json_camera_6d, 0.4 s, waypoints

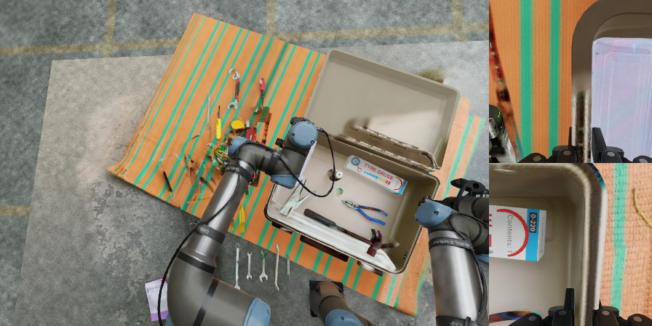R 709 166 799, 7 13 99, 92 38 -11, 16. L 193 -58 867, 11 6 99, 92 38 -13, 16. Camera 981, -8 -13 -99
{"right": {"position": [0.709, 0.166, 0.799], "rotation": [0.388, -0.917, 0.094, 0.919, 0.377, -0.114], "gripper": 0.016}, "left": {"position": [0.193, -0.058, 0.867], "rotation": [0.380, -0.925, 0.011, 0.918, 0.375, -0.126], "gripper": 0.016}}

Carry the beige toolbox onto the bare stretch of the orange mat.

{"right": {"position": [0.713, 0.164, 0.801], "rotation": [0.385, -0.918, 0.095, 0.920, 0.373, -0.119], "gripper": 0.000}, "left": {"position": [0.192, -0.061, 0.872], "rotation": [0.379, -0.925, 0.011, 0.919, 0.375, -0.122], "gripper": 0.000}}
